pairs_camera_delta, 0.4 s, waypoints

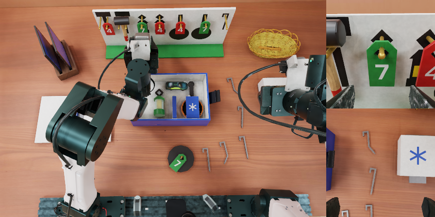R 290 -33 618, -1 -20 98, 100 -4 0, 81. L -66 -220 771, 0 -92 40, 100 -1 -1, 55. Camera 795, -1 -32 -95

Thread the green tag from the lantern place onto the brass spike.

R: position x=+0 y=+0 z=+0 grip=-1 | L: position x=+1 y=-11 z=+1 rotation rx=+0.2 ry=+0.3 rz=-0.2 grip=+1
